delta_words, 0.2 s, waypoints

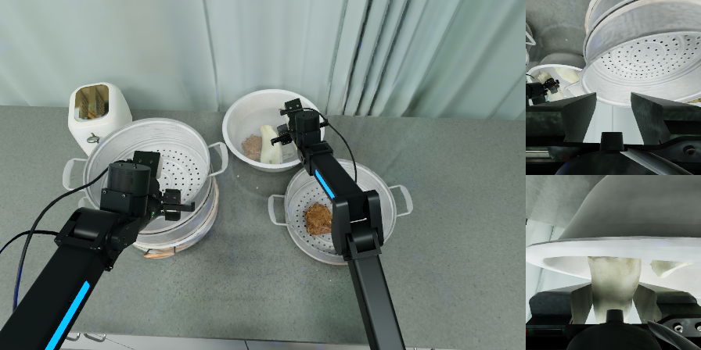R 89 839 718, -15 49 86, -95 17 -26, 43. L -212 642 354, 5 76 65, -100 0 9, 40. Camera 949, -1 84 54, 100 1 0

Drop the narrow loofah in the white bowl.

R right 2 down 7 away 4 tipaway 2 close 16 L right 0 tipaway 0 open 1
